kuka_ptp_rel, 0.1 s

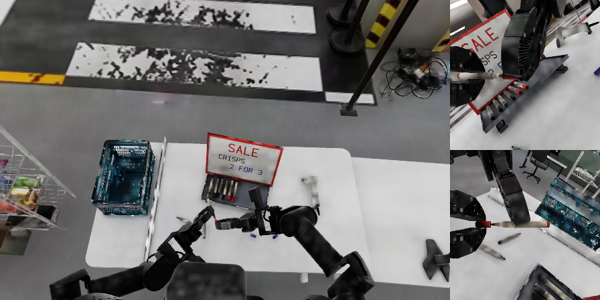R joints -30 -41 49 -90 -72 47 25, 378 -20 124, 5 86 -51, 52 -46 -72, 10. L joints -19 45 -73 -107 -89 28 -15, 428 24 150, 79 -52 -34, 7 62 -78, 10. Camera 35 -28 1380, 48 0 -88, 2 -100 2

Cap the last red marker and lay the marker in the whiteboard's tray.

R: PTP_REL {A1 -0.77, A2 0.65, A3 0.03, A4 0.78, A5 -0.01, A6 0.48, A7 0.04}
R: GRIP(0.0)
L: PTP_REL {A1 0.05, A2 -0.04, A3 -0.01, A4 0.05, A5 -0.04, A6 0.07, A7 0.01}
L: GRIP(0.0)
